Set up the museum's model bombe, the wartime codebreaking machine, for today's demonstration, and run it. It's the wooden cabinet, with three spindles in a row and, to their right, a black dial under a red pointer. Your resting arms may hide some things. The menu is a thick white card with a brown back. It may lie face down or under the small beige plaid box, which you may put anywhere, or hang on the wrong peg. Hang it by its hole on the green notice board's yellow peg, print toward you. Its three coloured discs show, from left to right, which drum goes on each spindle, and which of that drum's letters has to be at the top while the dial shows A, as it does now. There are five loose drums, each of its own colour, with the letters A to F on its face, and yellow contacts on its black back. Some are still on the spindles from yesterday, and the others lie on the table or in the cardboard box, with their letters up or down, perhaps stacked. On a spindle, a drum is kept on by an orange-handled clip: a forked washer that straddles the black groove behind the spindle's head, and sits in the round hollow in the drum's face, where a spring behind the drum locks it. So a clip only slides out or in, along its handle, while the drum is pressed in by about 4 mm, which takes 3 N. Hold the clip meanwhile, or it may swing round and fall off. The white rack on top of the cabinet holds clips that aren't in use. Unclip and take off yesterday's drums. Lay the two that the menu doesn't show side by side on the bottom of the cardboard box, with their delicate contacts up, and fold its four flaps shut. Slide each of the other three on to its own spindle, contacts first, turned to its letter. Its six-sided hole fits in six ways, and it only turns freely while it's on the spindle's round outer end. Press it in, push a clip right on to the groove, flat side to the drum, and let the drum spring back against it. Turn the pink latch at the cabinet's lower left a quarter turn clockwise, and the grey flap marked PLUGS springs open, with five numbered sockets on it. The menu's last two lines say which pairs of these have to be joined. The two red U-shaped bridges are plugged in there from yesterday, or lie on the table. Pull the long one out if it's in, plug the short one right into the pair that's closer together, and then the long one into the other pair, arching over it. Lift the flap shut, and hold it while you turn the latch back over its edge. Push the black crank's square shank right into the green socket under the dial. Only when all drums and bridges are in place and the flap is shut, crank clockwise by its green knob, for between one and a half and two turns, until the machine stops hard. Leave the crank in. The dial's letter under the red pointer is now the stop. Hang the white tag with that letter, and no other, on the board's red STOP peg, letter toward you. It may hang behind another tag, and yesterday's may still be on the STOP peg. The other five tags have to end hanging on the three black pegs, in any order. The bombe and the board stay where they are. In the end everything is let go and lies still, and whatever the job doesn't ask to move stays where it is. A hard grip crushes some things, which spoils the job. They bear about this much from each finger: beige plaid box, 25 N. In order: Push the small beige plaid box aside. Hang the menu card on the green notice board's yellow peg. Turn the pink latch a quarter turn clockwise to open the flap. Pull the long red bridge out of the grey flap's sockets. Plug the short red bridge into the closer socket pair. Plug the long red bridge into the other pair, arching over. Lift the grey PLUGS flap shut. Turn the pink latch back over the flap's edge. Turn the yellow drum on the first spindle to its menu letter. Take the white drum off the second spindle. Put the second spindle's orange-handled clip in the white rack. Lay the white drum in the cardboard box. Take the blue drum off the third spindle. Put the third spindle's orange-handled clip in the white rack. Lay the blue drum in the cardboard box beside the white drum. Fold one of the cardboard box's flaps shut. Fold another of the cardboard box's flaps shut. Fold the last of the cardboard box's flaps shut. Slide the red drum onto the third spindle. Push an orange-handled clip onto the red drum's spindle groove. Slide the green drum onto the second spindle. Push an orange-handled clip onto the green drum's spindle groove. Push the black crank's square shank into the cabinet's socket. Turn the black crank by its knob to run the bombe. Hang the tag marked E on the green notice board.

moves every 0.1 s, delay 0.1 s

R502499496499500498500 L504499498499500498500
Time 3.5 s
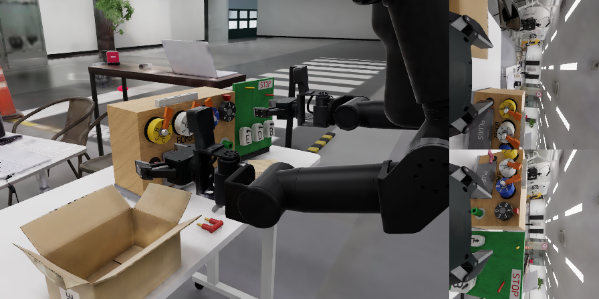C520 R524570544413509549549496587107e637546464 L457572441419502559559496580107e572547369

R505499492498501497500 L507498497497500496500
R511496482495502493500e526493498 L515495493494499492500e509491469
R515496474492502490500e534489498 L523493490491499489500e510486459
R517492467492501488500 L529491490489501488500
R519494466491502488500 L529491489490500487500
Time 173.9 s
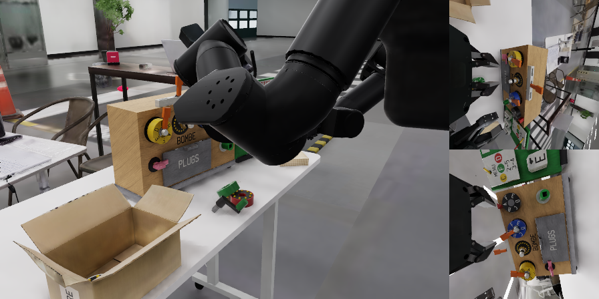C520 R508564518415496552449486415079e624532519 L481555480462565565573478565035e511534364

R484507499503505497500e486509488 L512499524505497499500
R483509499503505497500e484510485 L511500524505497499500
R479516499504508494500 L509499529506495500500
R476516497504508494500 L516500534506496499500
R481508498503505497500 L510500524504497500500
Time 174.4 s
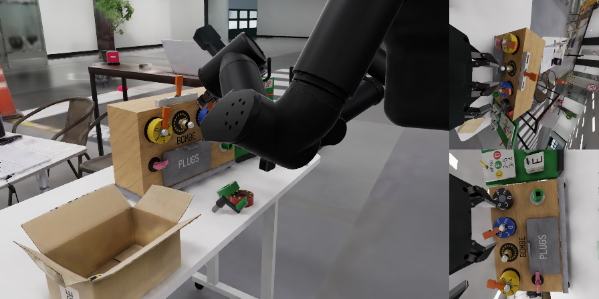C520 R499572518422500563437498422079e614537512 L487554494455558568567472568035e518540376

R491503499 L508500520503497500500
R497500500 L506499519503497500500
L508500518503498500500
L505500514
L505500512502499500500
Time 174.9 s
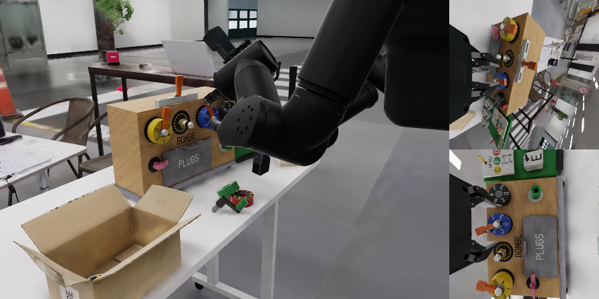C520 R496573517424501565435500424079e609538508 L490554504452554569564468570035e523543384

L503498510
L504500509501499499500
L502500508502499500500e494497505
L502500508e493496504
L502501507500499501500
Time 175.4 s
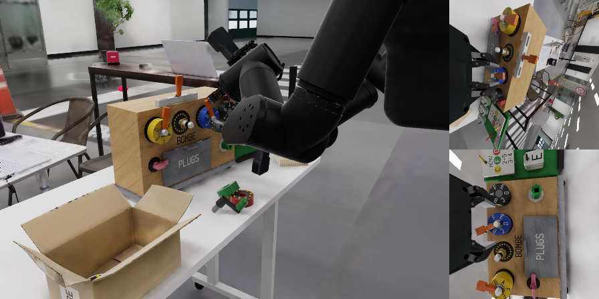C520 R495573517424500565435500424079e609538508 L492554508450552570563465570035e524543388

L501499505
L501499502
Le495498499
Le495498499
hold
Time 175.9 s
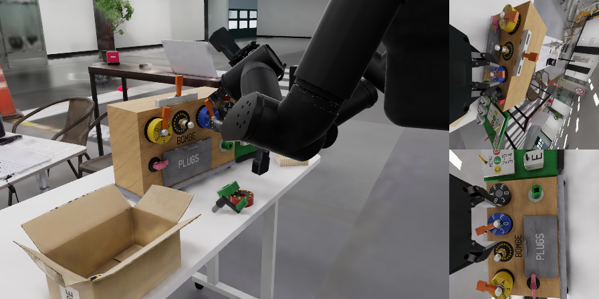C520 R495573517424500565435500424079e609538508 L492554510450551570562465570035e523543389

hold
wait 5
R493499507 L495506507
R487499513 L491511512
R488498512 L493508511
R491499509 L494506510
